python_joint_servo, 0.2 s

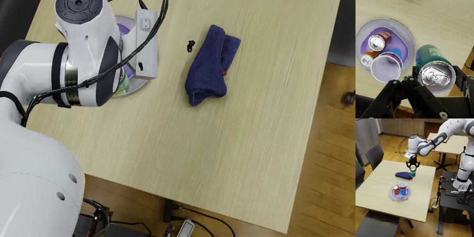R joints 5 0 6 -127 -1 129 -96, 524 96 315, 3 0 -100, -96 -28 -3, 58. Camera 260 -123 1222, 22 6 -97, 26 -97 0
arm.servo_j([0.084, 0.002, 0.101, -2.222, -0.014, 2.248, -1.683])
arm.gripper.move(0.058)

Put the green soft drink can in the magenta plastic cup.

arm.servo_j([0.135, 0.201, 0.137, -1.875, -0.036, 2.064, -1.572])
arm.gripper.move(0.017)
